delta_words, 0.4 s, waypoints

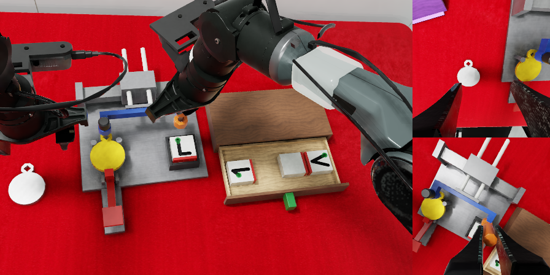R 37 573 376, -18 96 21, 75 0 66, 17. L -176 589 297, -1 100 7, 98 0 18, 74. Camera 690, 11 87 48, 99 -13 0

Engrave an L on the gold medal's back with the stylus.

R left 5 down 16 away 28 cw 2 close 13 L right 0 open 1
